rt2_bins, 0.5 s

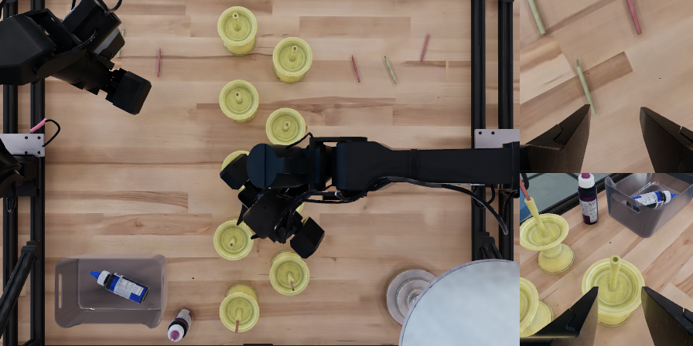R -94 14 144, -57 55 -61, 70 71 -1, 28. L 157 260 70, -2 -17 -99, -45 -88 16, 33. Camera -7 -5 852, 0 0 -100, 0 -100 0

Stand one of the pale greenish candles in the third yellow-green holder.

0 128 128 128 128 128 128 160 134 134 125 145 135 152 149
